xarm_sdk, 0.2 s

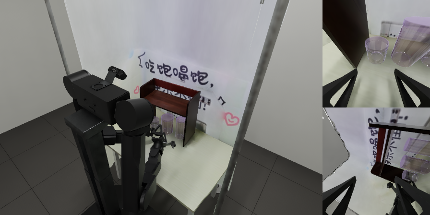R 299 -100 256, 85 41 33, 37 -1 -93, 90. L 422 131 68, 89 25 -39, 28 -96 1, 87. Camera -409 -674 1050, 64 52 -56, 63 -77 0
right.set_servo_cartesian([298.8, -100.4, 256.2, -70.2, -9.5, -67.5])
right.set_gripper_position(764)
left.set_servo_cartesian([421.8, 130.7, 68.3, 178.5, -67.0, 17.5])
left.set_gripper_position(743)

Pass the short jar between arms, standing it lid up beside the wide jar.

right.set_servo_cartesian([298.8, -100.4, 256.0, -70.3, -9.5, -67.4])
right.set_gripper_position(775)
left.set_servo_cartesian([413.5, 125.9, 78.5, 179.3, -68.5, 16.0])
left.set_gripper_position(741)
